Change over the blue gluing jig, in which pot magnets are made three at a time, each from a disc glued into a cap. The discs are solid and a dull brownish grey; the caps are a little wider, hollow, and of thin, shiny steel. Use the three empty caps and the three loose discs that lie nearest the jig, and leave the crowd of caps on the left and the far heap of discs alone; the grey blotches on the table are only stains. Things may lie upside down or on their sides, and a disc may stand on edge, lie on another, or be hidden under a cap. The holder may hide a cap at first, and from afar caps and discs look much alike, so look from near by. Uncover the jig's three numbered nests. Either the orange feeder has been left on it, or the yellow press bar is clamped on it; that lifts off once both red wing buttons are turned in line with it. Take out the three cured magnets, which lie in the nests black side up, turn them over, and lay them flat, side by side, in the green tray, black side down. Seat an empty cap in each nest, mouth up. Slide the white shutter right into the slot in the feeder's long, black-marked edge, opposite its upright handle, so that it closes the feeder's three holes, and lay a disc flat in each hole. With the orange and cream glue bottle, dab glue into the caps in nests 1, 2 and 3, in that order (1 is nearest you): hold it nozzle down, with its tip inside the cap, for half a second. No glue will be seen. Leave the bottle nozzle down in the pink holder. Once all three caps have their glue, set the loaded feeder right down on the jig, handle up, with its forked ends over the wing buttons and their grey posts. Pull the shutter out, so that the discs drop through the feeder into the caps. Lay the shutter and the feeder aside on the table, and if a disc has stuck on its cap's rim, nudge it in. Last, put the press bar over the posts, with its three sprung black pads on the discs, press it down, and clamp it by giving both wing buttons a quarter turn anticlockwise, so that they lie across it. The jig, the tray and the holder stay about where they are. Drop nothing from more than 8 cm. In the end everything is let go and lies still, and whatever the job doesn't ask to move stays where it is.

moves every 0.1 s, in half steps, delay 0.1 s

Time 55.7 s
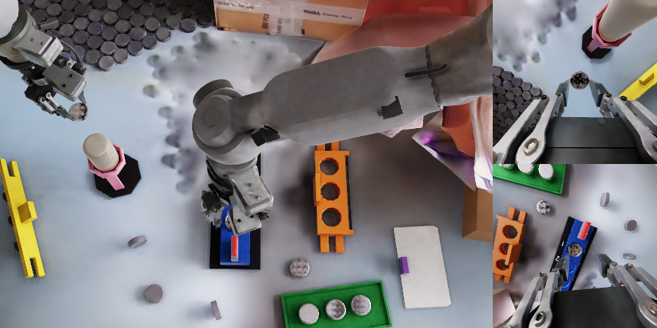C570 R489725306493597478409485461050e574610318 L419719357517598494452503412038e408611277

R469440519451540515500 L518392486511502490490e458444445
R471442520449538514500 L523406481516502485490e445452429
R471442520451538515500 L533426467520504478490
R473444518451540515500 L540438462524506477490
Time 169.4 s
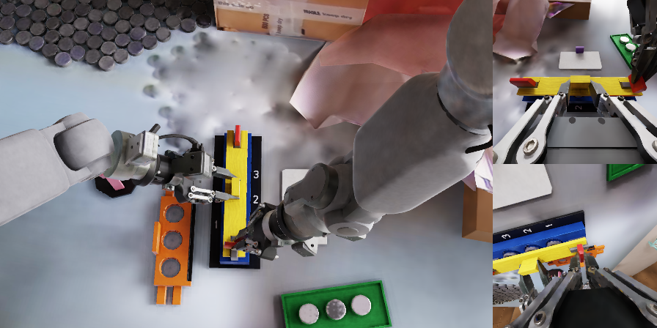C570 R491731294447585495495491401011e557580306 L495732321578563498496502400034e396623269

R501502502502492500490 L496508493
R501502502 L495508495
R503502503 L495508495
R503502503 L496508493
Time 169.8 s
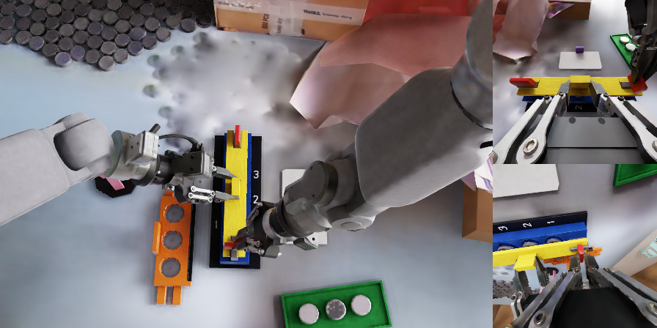C570 R491731294447585493502493400011e561581307 L495732321578563498496502400034e396623269

R503502503 L496508493
R503502503 L495508495
R501502502 L495508495
R501502502 L496508493
R501502502 L495508495
R501502502 L495508495
R501502502 L496508493
R501502502 L496508493
R501502502 L495508495
R501502502500500500520 L495508495
R501502502500500500520 L496508493
R501502502500500500517 L495508495
R500500500500500500506 L495508495
L496508493
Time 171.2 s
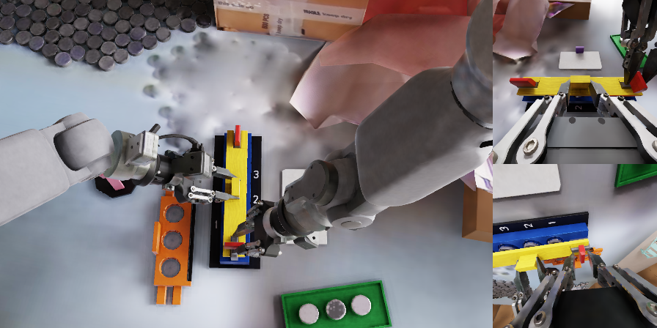C570 R491732295447585493502494400029e562581307 L495732321578563498496502400034e396623269

L496508493
L495508495
L495508495
R512478501 L496508493
R524460502 L495508495
R534464531494522499500e588482486 L495508495
R537476552488542497500e600500493 L496508493
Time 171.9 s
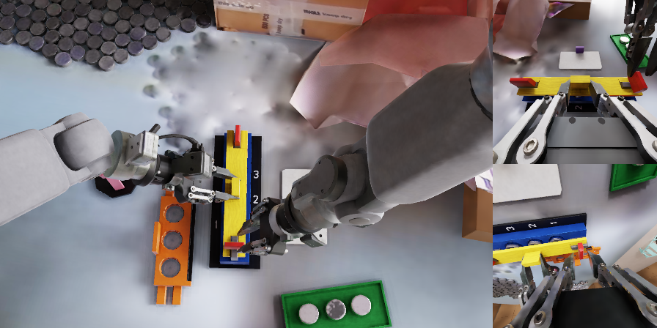C570 R496727297449586495496492400029e568578305 L495732321578563498496502400034e396623269

R530484565484554498500 L496508493
R529492569482556498500 L495508495
R523494574484558498500 L495508495
R520496577484558496500 L496508493
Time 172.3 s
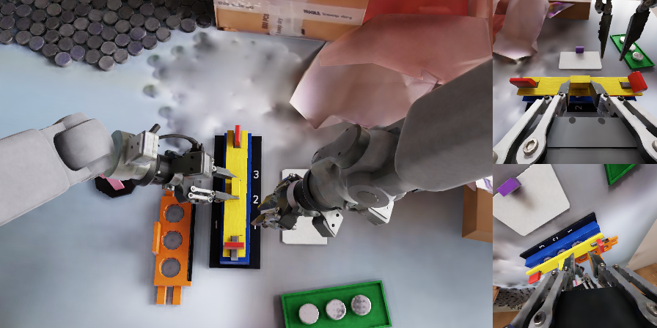C570 R503726311451587505455480413029e582579304 L495732321578563498496502400034e396623269

R509494574484556496500 L495508495
R500494576484556498500 L495508495
R488496573484556498500 L496508493
R482496574484556496500e479510511 L496508493
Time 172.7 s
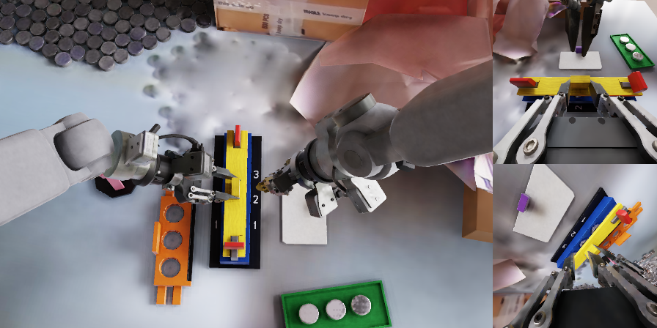C570 R505726325458590513422472443029e585581305 L495732321578563498496502400034e396623269

R468494573484556496500e466510514 L495508495
R461496575484554496500 L495508495
R455496574484554498500 L496508493
R455496576484556498500 L496508493
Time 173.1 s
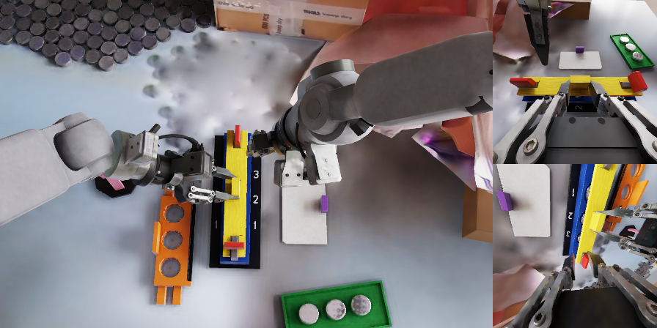C570 R500725340468593517406470485029e579584308 L495732321578563498496502400034e396623269

R460514554490534498500 L495508495
R467532535498514500500 L495508495
R482538514 L496508493
R488532505e498538516 L496508493
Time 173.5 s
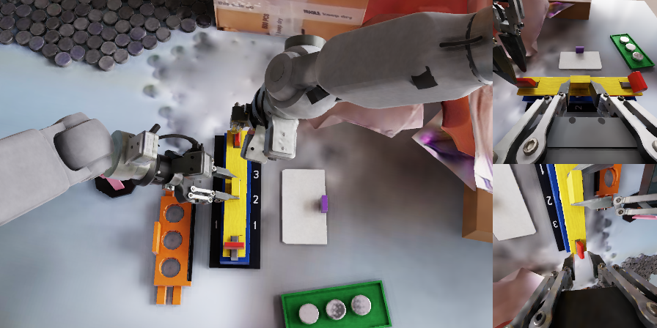C570 R494729347471594518404471503029e573589311 L495732321578563498496502400034e396623269

R491516502e506526510 L495508495
R494506499 L495508495
L496508493
L495508495
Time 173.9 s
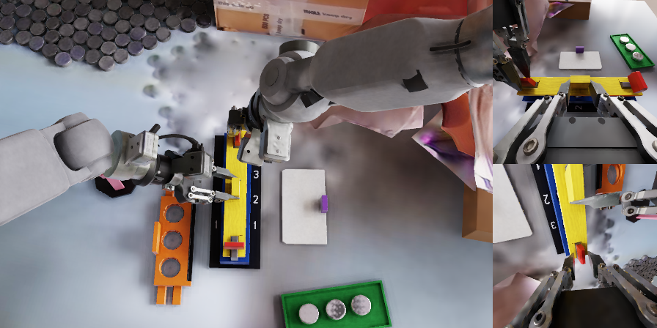C570 R493732348472594518404471503029e573593313 L495732321578563498496502400034e396623269

L495508495
L496508493
L496508493
L495508495
L495508495
L496508493
L496508493
L495508495
L495508495
R500500500500500500471 L496508493
R500500500500500500471 L495508495
R500500500500500500480 L495508495
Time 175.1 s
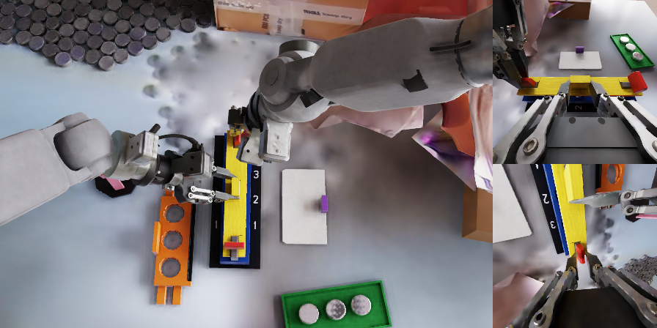C570 R493732348472594518404471503016e573593313 L495732321578563498496502400034e396623269

R500500500500500500488 L496508493
R500500500500500500488 L496508493
R500500500500500500488 L495508495
R500500500504486501490 L495508495
R500500500508474502490 L496508493
R500500500513458505490 L496508493
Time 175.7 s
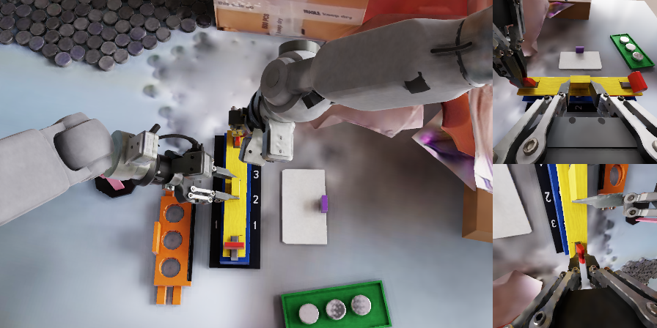C570 R493732348470594518405471495013e573593313 L495732321578563498496502400034e396623269

R500500500517444504490 L495508495
R502500500517442504490 L495508495
R502500500517444504490e516504500 L496508493
R502500500517446504490e516506502 L496508493
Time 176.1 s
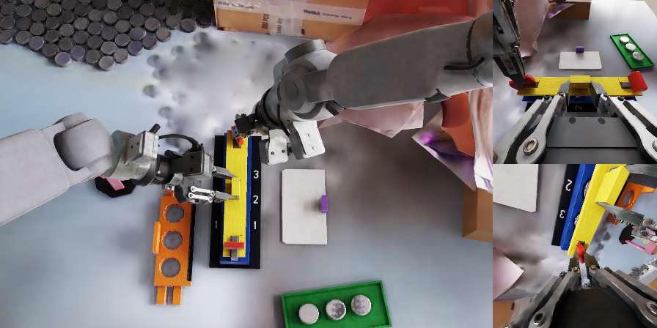C570 R492732348459590515419472449013e575592312 L495732321578563498496502400034e396623269

R502500500516446504490 L495508495
R504502501516444504490 L495508495
R503502503517442504490 L496508493
R503502503519442505490 L496508493
